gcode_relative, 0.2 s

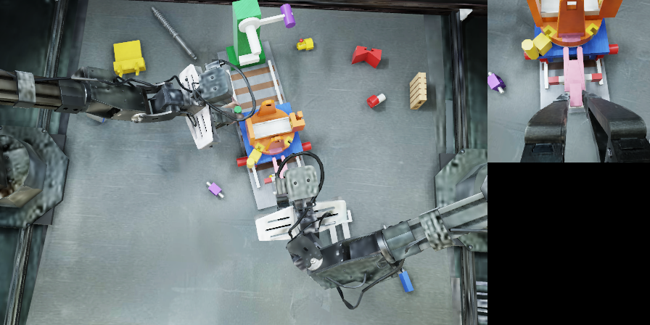R -16 -69 91, 69 19 -70, 26 -97 0, 11. L 140 33 76, 23 -75 -62, 95 30 -1, 17. Camera -184 7 948, 25 1 -97, 5 -100 1

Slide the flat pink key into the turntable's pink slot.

T1 G91 G1 X5.0 Y1.4 Z0.4 A0.0 B0.0 C0.0 S0.0
T2 G91 G1 X1.7 Y-1.0 Z0.7 A-0.2 B-0.1 C0.2 S15.5
